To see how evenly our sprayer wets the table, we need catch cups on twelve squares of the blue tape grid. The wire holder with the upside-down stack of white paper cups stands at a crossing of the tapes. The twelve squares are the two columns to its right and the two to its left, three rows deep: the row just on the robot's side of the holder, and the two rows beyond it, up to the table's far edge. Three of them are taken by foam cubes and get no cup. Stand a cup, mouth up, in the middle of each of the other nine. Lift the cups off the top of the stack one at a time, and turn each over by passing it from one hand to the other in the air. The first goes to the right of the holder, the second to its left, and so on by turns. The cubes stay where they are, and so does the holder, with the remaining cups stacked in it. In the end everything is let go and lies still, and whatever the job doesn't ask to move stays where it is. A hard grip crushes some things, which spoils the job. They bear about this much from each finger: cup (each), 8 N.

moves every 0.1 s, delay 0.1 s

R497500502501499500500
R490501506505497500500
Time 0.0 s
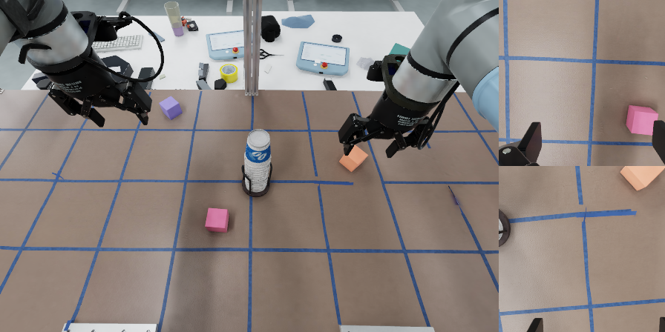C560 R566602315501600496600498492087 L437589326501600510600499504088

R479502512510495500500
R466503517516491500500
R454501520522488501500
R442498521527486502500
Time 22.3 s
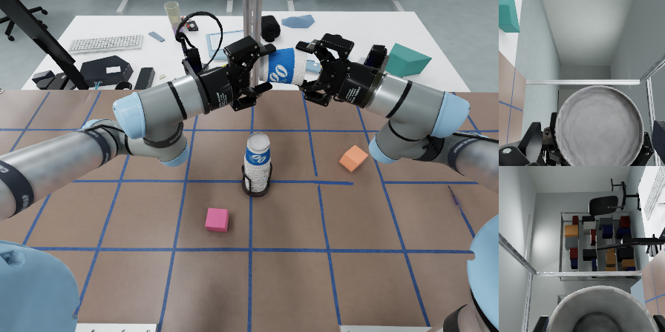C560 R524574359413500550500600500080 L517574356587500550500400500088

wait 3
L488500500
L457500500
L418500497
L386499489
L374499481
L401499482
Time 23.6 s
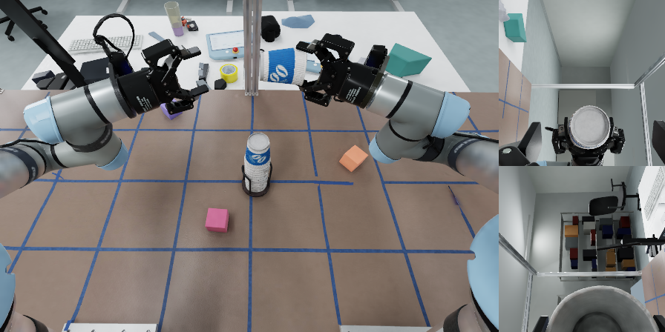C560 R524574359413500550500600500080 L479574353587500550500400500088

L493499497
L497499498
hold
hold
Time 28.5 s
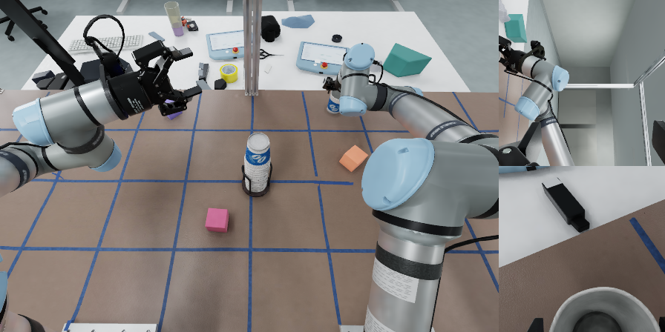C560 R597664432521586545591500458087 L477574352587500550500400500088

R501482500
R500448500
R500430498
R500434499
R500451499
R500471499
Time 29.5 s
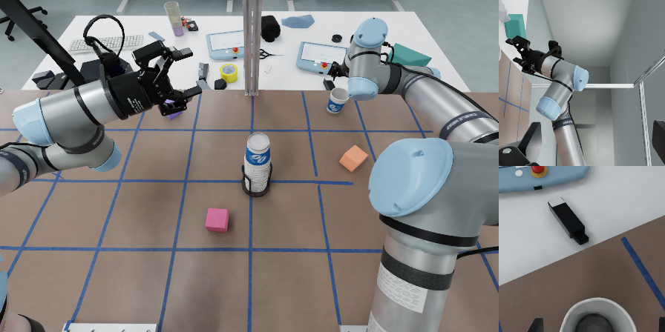C560 R597647431521587545591500458087 L477574352587500550500400500088

R500497500
hold
hold
hold
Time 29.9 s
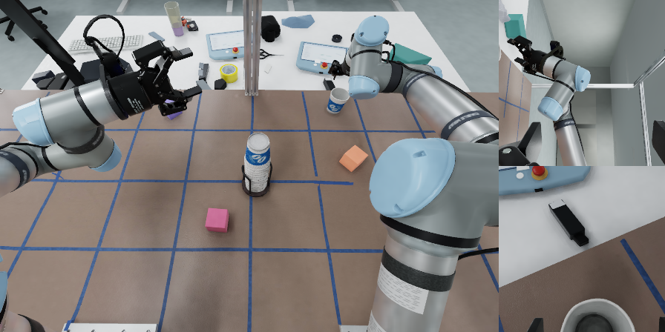C560 R597646431521586545591500458087 L477574352587500550500400500088

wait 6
R491497496500499500500
R466485484500497500500
R430467464500493500500
R390445437500489500500
R404451443500491500500
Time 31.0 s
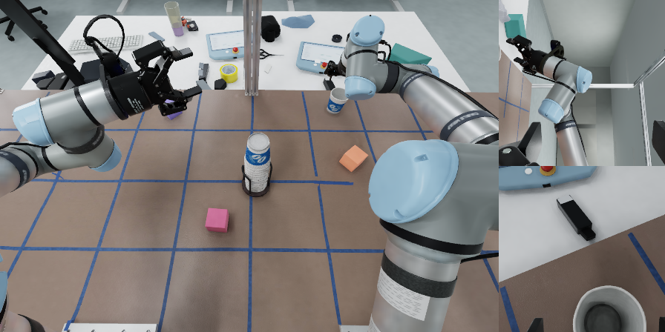C560 R590643428520587546592500460087 L477574352587500550500400500088

R380440417500488500500
R411455434500491500500
R389446404500488500500
R416458423500490500500
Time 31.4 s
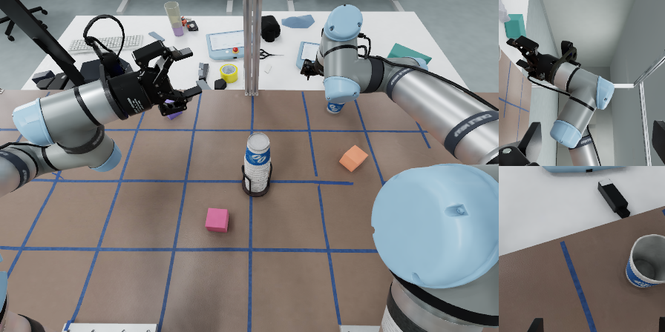C560 R563630412516587547595500468087 L477574352587500550500400500088

R398451389500487500500
R423463412500490500500
R411458380500487500500
R434468406500490500500
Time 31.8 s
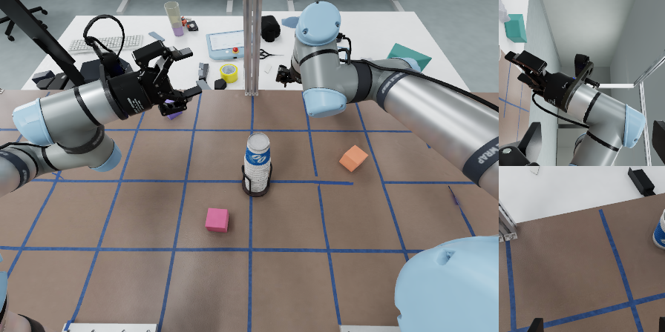C560 R540620390512587549597500478087 L477574352587500550500400500088

R428466378500488500500
R448475405500491500500
R446475384500489500500
R450478376500488500500
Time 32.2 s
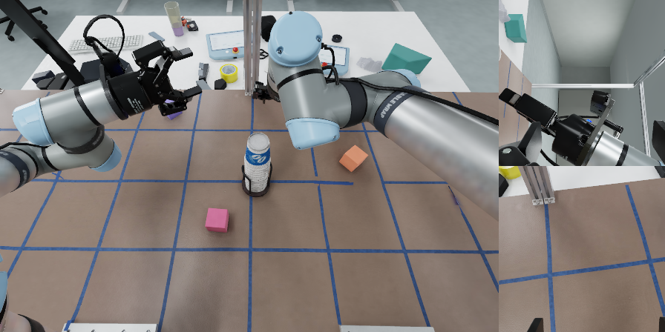C560 R522612365507587549599500487087 L477574352587500550500400500088

R462484400500490500500
R469487404500491500500
R479492426500493500500
R487495448500495500500
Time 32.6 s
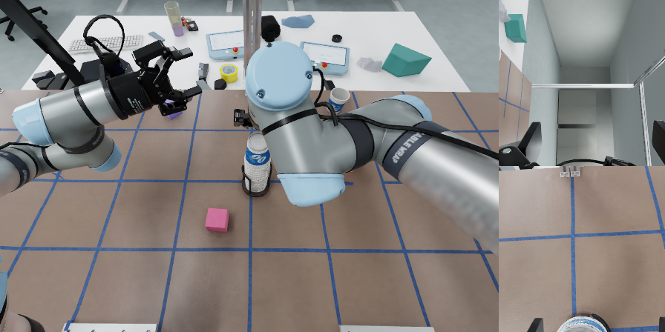C560 R511608340503587550600500495087 L477574352587500550500400500088

R493497467
R497498482
R499498491
R499499496
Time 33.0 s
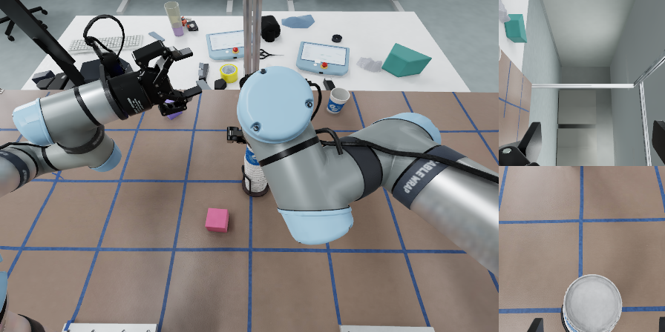C560 R509607330501587550600500499087 L477574352587500550500400500088

R500499498
hold
hold
hold
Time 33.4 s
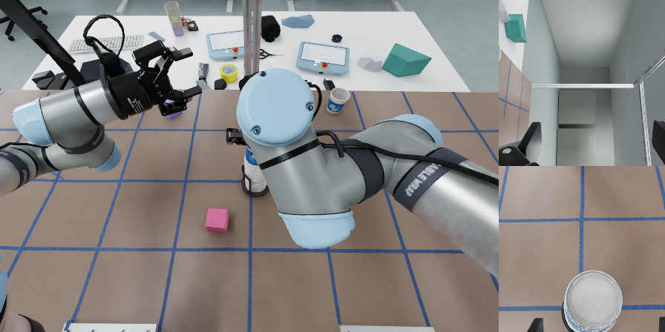C560 R508607329501587550600500499087 L477574352587500550500400500088

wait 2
R498513508
R497539521
R496553527
R497548524
R498535517
R499521510
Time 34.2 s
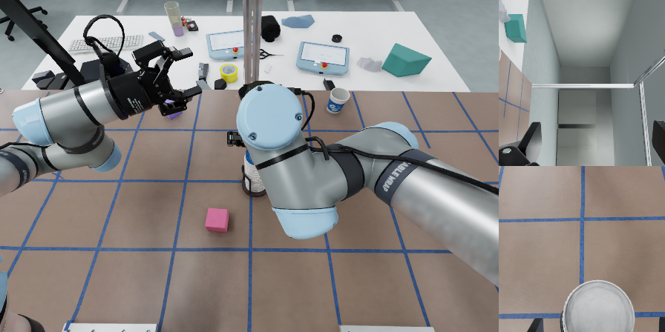C560 R508616334501587550600500499087 L477574352587500550500400500088

R500512505
R500506502
hold
R500498499
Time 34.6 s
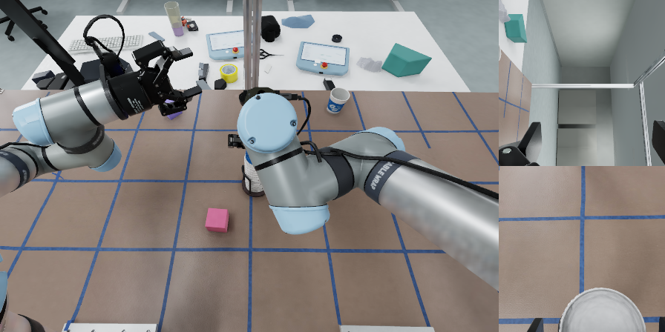C560 R508621336501587550600500499087 L477574352587500550500400500088

R500496498
R500496498
R500496498
R500495499
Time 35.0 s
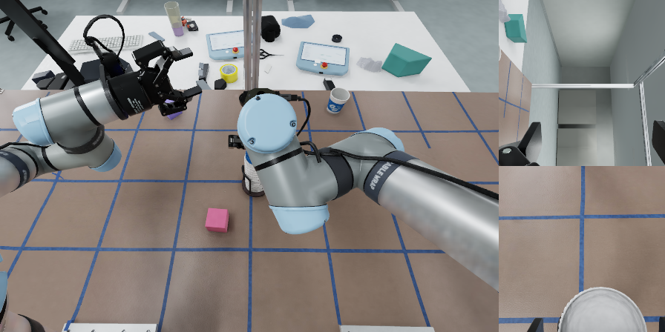C560 R508621336501587550600499499087 L477574352587500550500400500088

R499496500
R499498500
hold
hold
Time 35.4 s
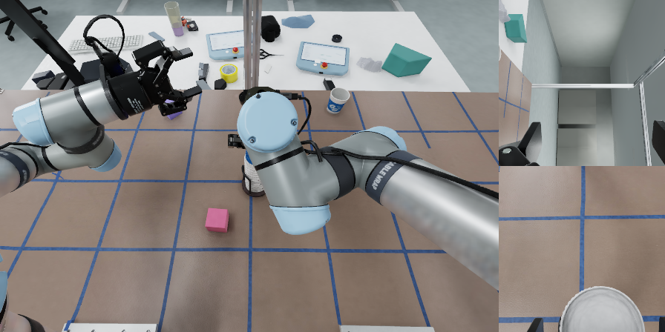C560 R508620336501587550600500499087 L477574352587500550500400500088

hold
hold
R500501501500500500474
R500502501500500500474
R500502500500500500474
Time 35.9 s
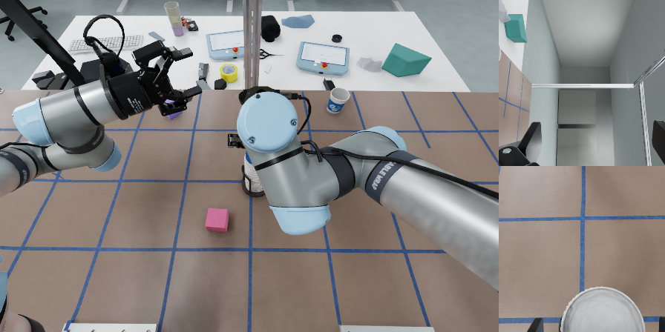C560 R508620336501587550600500499087 L477574352587500550500400500088

R501502500
R501502500500500500485
R501502500
hold
